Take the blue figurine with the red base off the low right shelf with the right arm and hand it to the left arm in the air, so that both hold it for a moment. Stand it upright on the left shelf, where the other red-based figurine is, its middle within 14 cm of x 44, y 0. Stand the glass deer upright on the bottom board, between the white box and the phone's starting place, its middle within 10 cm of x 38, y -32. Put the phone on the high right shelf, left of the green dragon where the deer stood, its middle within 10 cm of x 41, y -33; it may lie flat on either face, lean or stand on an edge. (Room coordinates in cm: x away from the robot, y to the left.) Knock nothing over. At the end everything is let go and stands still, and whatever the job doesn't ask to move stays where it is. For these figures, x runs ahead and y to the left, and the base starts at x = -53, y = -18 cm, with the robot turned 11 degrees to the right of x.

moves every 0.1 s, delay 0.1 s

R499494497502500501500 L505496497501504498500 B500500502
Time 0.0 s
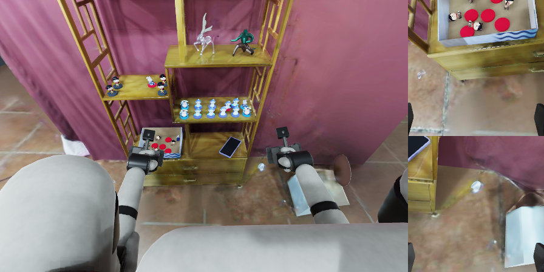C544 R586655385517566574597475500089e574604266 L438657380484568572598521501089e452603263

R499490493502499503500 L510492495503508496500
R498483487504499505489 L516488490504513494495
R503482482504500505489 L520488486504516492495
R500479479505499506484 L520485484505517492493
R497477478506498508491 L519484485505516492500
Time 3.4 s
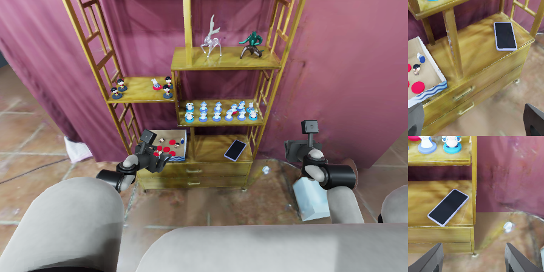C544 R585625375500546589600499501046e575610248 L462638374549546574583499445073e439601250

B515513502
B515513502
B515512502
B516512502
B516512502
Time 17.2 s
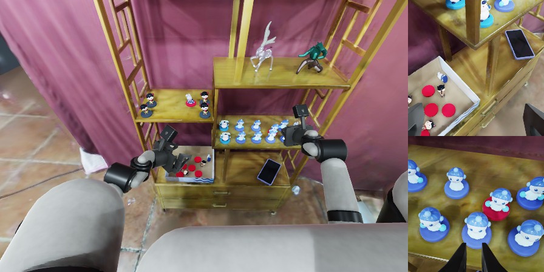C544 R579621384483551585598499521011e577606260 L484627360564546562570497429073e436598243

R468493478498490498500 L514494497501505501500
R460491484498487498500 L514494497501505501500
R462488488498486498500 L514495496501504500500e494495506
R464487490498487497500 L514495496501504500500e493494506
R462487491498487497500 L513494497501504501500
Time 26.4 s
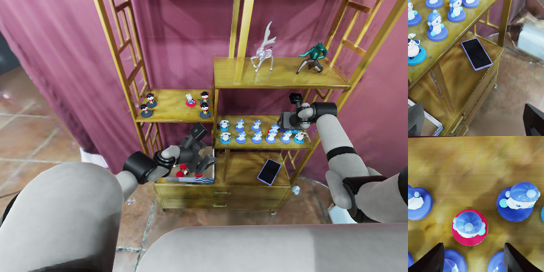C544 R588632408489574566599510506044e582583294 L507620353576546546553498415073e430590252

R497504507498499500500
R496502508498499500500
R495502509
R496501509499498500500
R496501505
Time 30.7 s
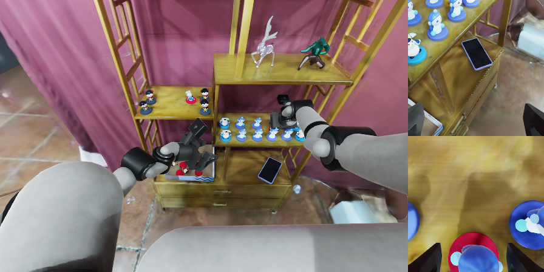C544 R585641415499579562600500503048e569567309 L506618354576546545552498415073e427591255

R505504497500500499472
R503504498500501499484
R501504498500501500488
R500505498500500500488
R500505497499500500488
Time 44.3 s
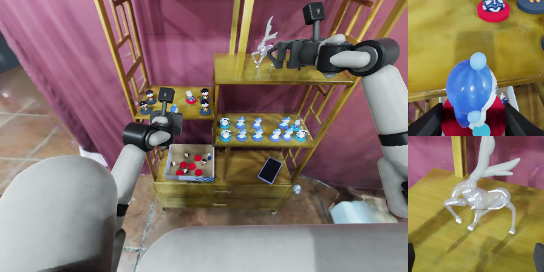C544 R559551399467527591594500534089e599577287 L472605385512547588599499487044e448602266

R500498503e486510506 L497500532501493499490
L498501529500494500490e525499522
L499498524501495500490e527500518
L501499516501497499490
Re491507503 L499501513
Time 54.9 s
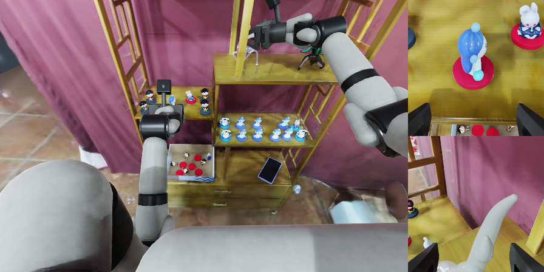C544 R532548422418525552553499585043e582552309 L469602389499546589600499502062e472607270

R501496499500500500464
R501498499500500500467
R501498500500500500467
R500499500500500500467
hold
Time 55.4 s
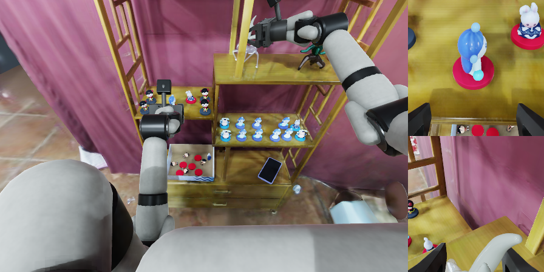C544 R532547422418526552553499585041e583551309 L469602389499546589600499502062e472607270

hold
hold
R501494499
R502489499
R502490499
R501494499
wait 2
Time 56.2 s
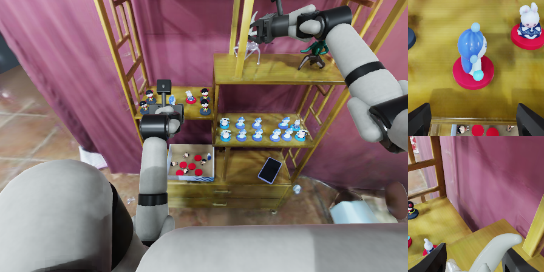C544 R533545422419527552553498584041e583549309 L469602389499546589600499502062e472607270

hold
hold
hold
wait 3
R508497494500501501490 L495503490501500499500
R517493487499503501490 L489505480503499499500
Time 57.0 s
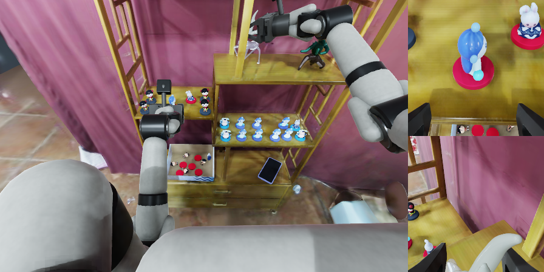C544 R533544420418525551553499585041e585551307 L469602388499545589600498501062e472608267

R527496482500507500490 L479510476504499500500
R532501479500510499490 L475515478505500500500
R530508478499510500490 L473514480505500500500
R529510477498510500490 L473514488504501499500
R528508475498510500490 L470513495505501499500
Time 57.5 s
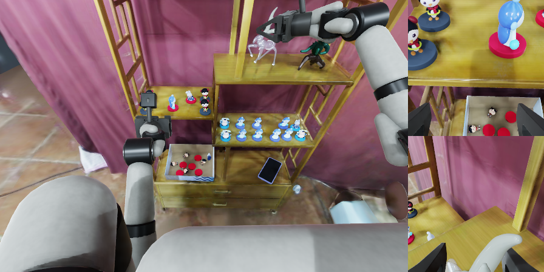C544 R546541410426524562564500577041e596559299 L456606378499537593600498502062e469612255

R527507474499510500490 L467512499506500500500
R518507484499507499490 L481512499
R512510481499506499490 L480513499502501500500e489500494
R513507474499508500490 L475510501504501499500e488500495
R515507467500510500490 L463515500504499500500
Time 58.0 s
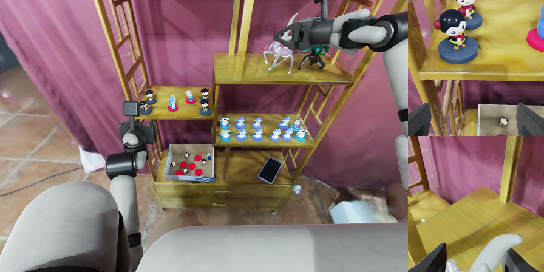C544 R556541397435524572574500567041e602568289 L442609377498529596600499503062e466612250

R511510480499507500490 L481511500
R507512479498506500490 L481509500503501499500
R511509473499509500490 L474509501505501500500
R511505466500510500490 L464514500504499500500
R506509479499506501490 L481509501
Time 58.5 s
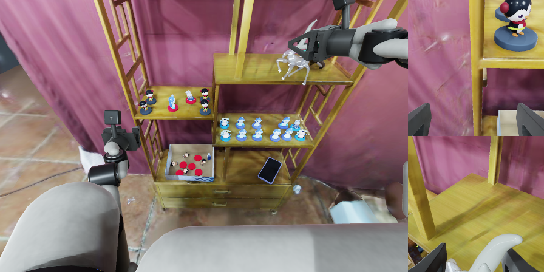C544 R563543383447525581583500555041e603579280 L428616376498523597600499502062e463612249

R505517484499505501490 L486503503503501500500
R507523480500507501490 L484500504504501500500
R507528476499508500490 L478503502504500500500
R504536486498505501490 L488502502
R502538496 L497499502
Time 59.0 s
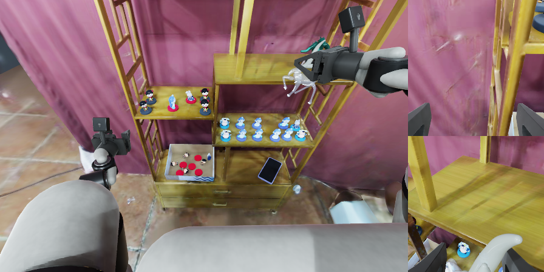C544 R565553373454526585588501547041e600589271 L421619376498519598600498502062e461612249

R502541500e504511469 L500496503
R499529500e507503478 L500496503
R499530500499501499490 L500496502
R499532501 L500496502
R500543501 L500498501
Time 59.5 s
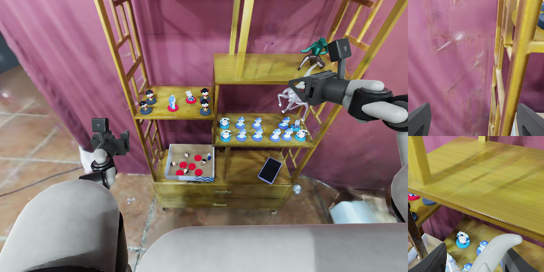C544 R566567373456525586589500546041e601593260 L421618376499519598600498502062e461611250

R500530500
R501529501500502500490
R500532502e503501484
R499544500e504501482
R503532500
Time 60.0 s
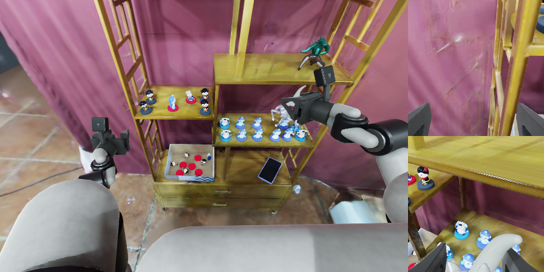C544 R565583373456524587589501545041e600596252 L421618377499518598600498501062e461611250

R502528500
R500532502500501500490
R499542500
R500532499
R500527500500501500490
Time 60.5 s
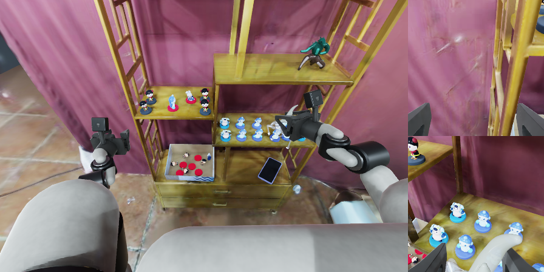C544 R565599373458526587590502543041e600597247 L421618377499518598600498501062e461611250

R499531501e500501496
R499541500e499502495
R502532499
R500528500500502499490
R497531501
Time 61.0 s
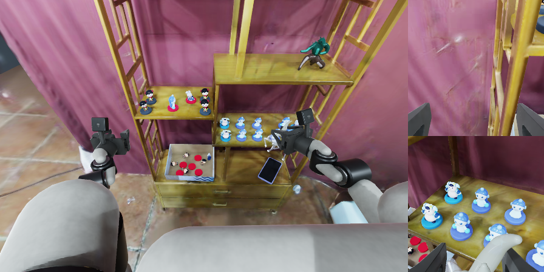C544 R565611373459525588591500543041e599598245 L421618377499518598600498501062e461611250

R498540500
R501527500
R497525500
R497531500501501501490
R498541500
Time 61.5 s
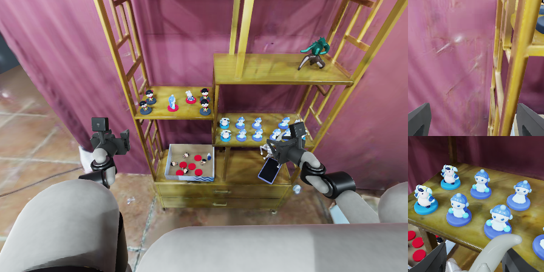C544 R565627374460525588591501541041e596600245 L421618377499518598600498501062e461611250

R498527500
R496525500
R496527502
R496540500500501500490
R495528499
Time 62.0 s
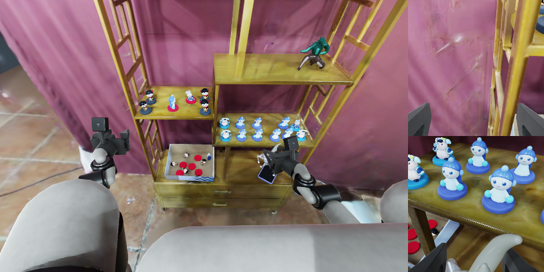C544 R566643373462525589592501539041e590603247 L421618377499518598600498501062e461611250

R494524501
R495525504
R496539501
R493527498
R493524500500500500490
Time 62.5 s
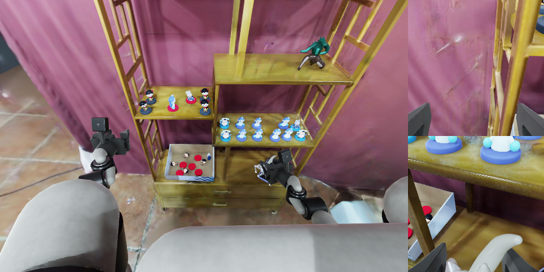C544 R566659372463527589592502538041e584606252 L421618377499518598600498501062e461611250

R494525504
R494538501
R492526500
R493523503501501500490
R494523508
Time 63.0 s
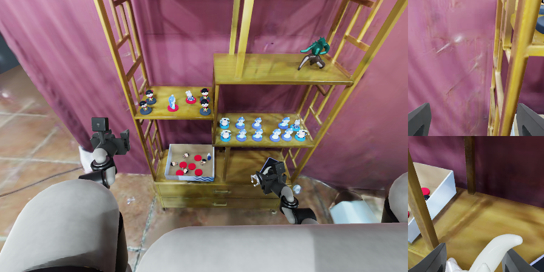C544 R565672373464526590593501537041e576607261 L421618377499518598600498501062e461611250

R500530507501501499490
R492520504500500501490
R486503509
R481502521501499501490
R490505518502500501490
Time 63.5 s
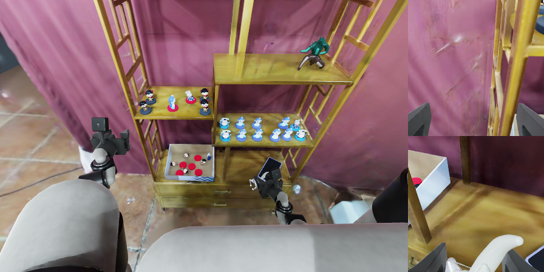C544 R564681375465526590593501536041e566605277 L421618377499519598600498501062e461613250

R491514520500501500490e485518513 L499502500
R495515511501501500490e487518508 L499504500
R486516517500501501490 L499502500
R486510516502499501490
R488508525501501500490 L500497501
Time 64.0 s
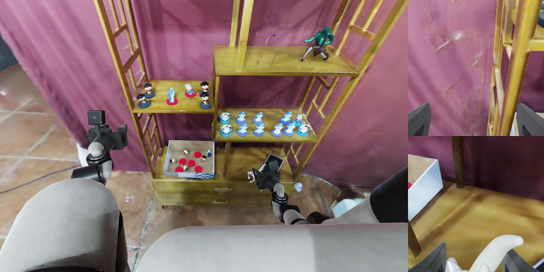C544 R563676384468526591595501533041e562601284 L420608378499518598600498501062e460610252

R488509531500502500490
R485507538499502499490 L500498499
R487504526502500500490 L500497499
R492505512
R492509516501501500490 L500498499
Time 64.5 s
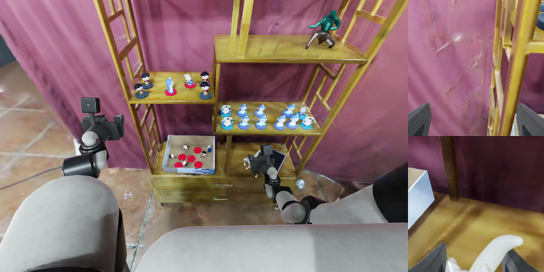C545 R555670392471525592595501530041e556599286 L417601374499518598600498502062e455612250

R489506528498503499490 L501494500
R488504526501501500490 L501494501
R489502527503500500490
R493507518 L499501498e489521506
R493510519501502499490 L500497499e488521508
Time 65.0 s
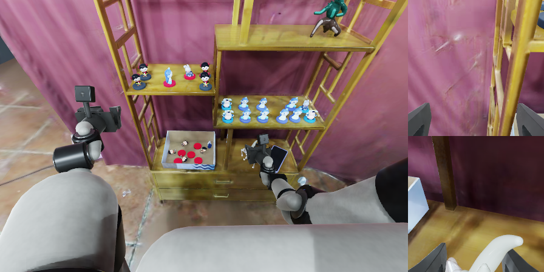C545 R558664402475526593597502526041e558596291 L422592377501518598600497500063e456611255

R492506522 L500496500
R491504523501501500490 L501496500
R494505519 L501498500
R495505513 L500498499
R495506509 L500496499
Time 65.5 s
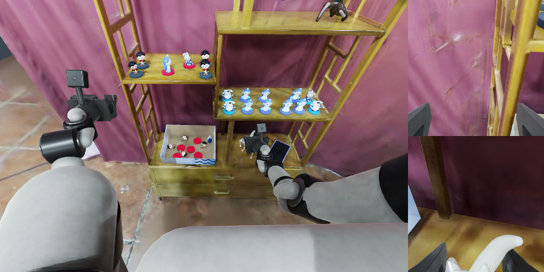C546 R555658413475526593597502525041e558594297 L422584377499518598600498502063e455611259

R496506508 L500494499
R496506507501501499490 L500494500
R496506507 L501497500e490508506
R495507507 Le489508505
R496505506
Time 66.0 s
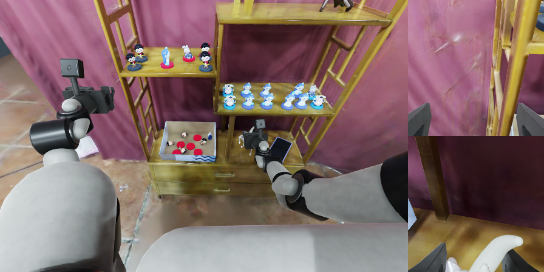C545 R554647411476526594597502524041e557584294 L422570372499518598600498502063e452601257

R497502504
R497500502
R498498502 L500498500
R497498502 L500497500
R498499501
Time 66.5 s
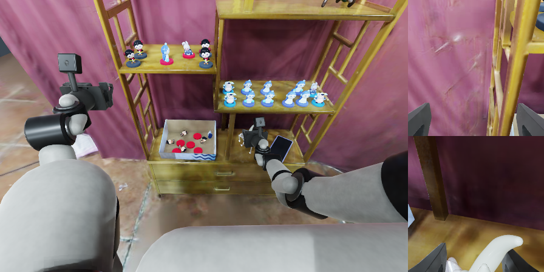C544 R554648415477525594597501523040e556586298 L422570376499518598600498501063e451603261

hold
hold
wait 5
R500503500
R500505500
R500507499
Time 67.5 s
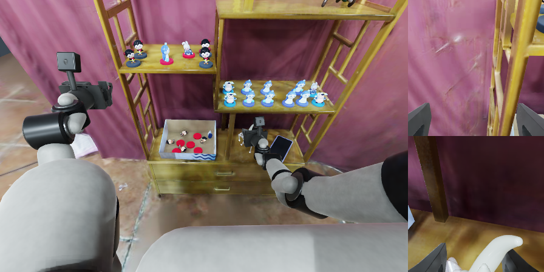C544 R554648415477525594597501523040e556587298 L422569376499518598600498501063e450603262

R500507499
R500507500
R500507500
R500508500
R500507500
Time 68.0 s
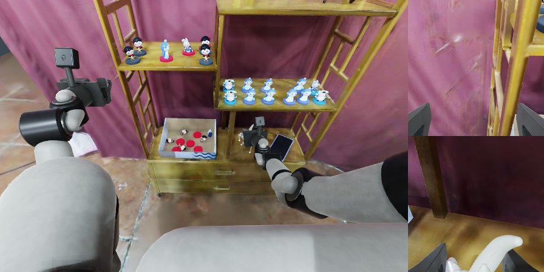C545 R552649417477525594597501523040e554589299 L420569378499518598600498501063e448604264

R500508499
R500510498
R500500500
R500500500
R499503497
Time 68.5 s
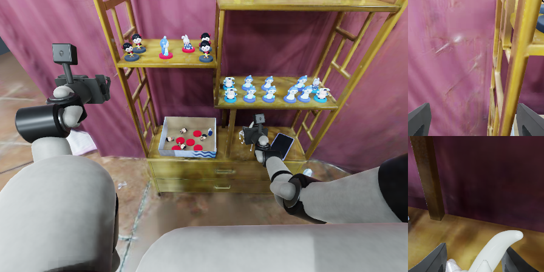C544 R554648417478525594597499523040e554593296 L421569377499518598600498501063e448605264

R498506497
R500502499501500501540
R500502499501500501540e507479517
R501503499500500501540e507480516
R502494503501500499524
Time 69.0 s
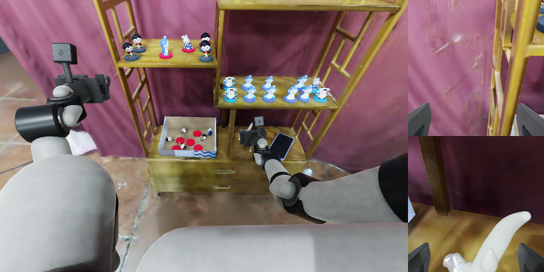C544 R552652415476526594597503524080e554592297 L421568377499518598600498501063e448605264

R504490505502500498510
R501497501
hold
R501498500
R501497501
